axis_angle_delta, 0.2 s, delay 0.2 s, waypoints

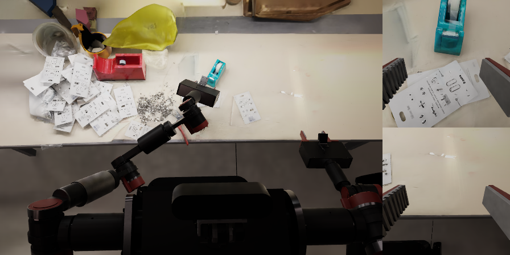R 310 -407 129, 79 -1 -62, -2 -100 -1, 70. L 530 -21 86, 57 -26 -78, -39 -92 2, 69. Camera 17 50 1187, 30 -1 -95, -2 -100 0

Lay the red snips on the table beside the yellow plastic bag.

right position: -0.1 0.0 0.0; rotation: -0.18 -0.97 0.18 0.1
left position: -8.9 5.2 0.0; rotation: 0.14 0.58 0.81 26.2; gripper: 5.5
